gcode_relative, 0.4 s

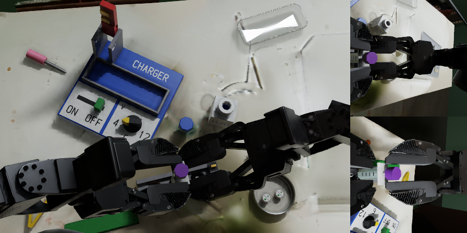R 285 -72 105, -20 86 -48, 97 23 0, 20. L 280 -57 150, 20 -80 -56, -97 -23 -1, 29. Camera 139 7 857, 31 -8 -95, -2 -100 8

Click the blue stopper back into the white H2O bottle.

T1 G91 G1 X1.4 Y-0.5 Z27.2 A-0.2 B-0.2 C0.1 S6.7
T2 G91 G1 X-5.6 Y34.4 Z31.8 A0.5 B-0.1 C-0.6 S30.0
